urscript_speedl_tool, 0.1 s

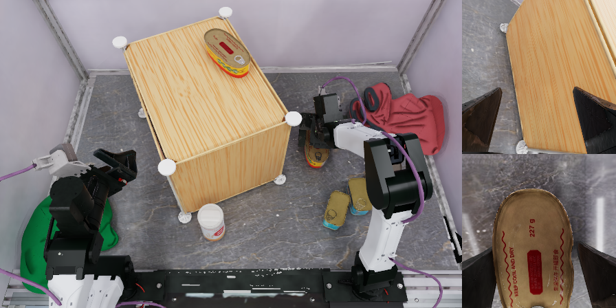R 244 943 586, 6 82 57, 100 0 -10, 84. L -289 707 395, -4 20 98, 82 -56 14, 84. Camera 961, -3 86 50, 100 3 0

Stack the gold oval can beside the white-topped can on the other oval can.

speedl(in_tool([-0.033, 0.000, -0.029, -0.01, 0.69, 0.01]), a=5) # right
rq_move(0) # right
speedl(in_tool([0.000, 0.000, 0.000, 0.00, 0.00, 0.00]), a=5) # left
rq_move(0) # left
